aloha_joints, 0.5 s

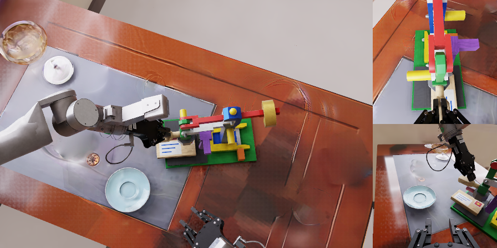R joints 25 69 -90 -123 23 -11 -8, 233 -16 129, 37 86 -34, 93 -36 11, 30. L joints -35 60 61 -108 -41 32 -25, 410 114 108, 30 -63 -72, -90 -43 0, 4. Camera 149 -37 1093, 29 11 -95, 35 -94 0
[-0.615, 1.040, 1.058, -1.877, -0.713, 0.551, -0.434, 0.06, 0.444, 1.197, -1.568, -2.143, 0.395, -0.195, -0.143, 0.42]

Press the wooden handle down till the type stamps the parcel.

[-0.670, 1.078, 1.005, -1.962, -0.777, 0.652, -0.453, 0.06, 0.444, 1.197, -1.568, -2.143, 0.395, -0.195, -0.143, 0.42]
